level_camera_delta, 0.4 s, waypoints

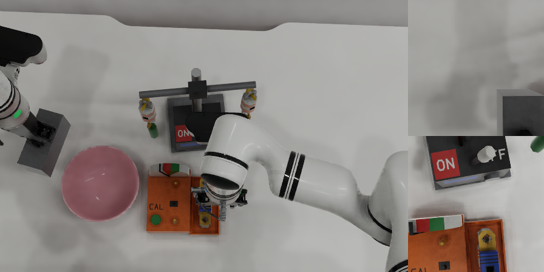R 30 956 182, 0 100 1, 100 0 -1, 37. L -292 882 282, 0 100 1, 96 1 -28, 9. Camera 1057, 0 95 31, 100 0 0

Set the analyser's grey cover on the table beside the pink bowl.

R473511498498501499501 L473553510499479499491
